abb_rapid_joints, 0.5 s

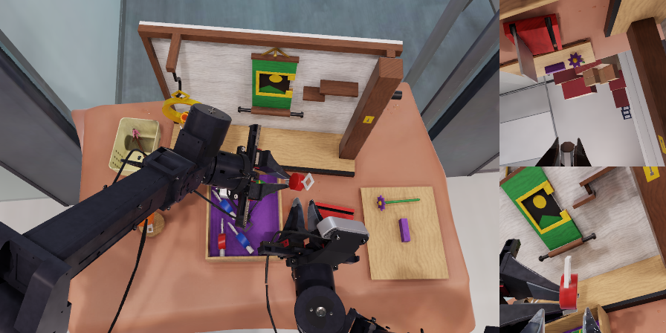R joints 59 97 23 65 57 37, 305 -91 170, 99 2 -13, -5 -87 -49, 26. L joints -31 119 80 -10 48 -122, 360 -68 141, -5 -86 -51, 96 -18 22, 9. Camera 126 -3 813, 37 0 -93, -3 -100 -1
T_ROB_R: MoveAbsJ [58.9,96.8,22.8,65.4,57.3,37.1], vmax, fine, tool0;
T_ROB_R: g_MoveTo 26.4;
T_ROB_L: MoveAbsJ [-31.1,118.5,79.7,-9.6,47.9,-122.1], vmax, fine, tool0;
T_ROB_L: g_MoveTo 8.5;

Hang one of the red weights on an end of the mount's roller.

T_ROB_R: MoveAbsJ [58.9,100.4,25.6,65.8,59.6,39.4], vmax, fine, tool0;
T_ROB_R: g_MoveTo 26.9;
T_ROB_L: MoveAbsJ [-31.1,118.5,79.6,-8.9,48.6,-122.2], vmax, fine, tool0;
T_ROB_L: g_MoveTo 0.0;
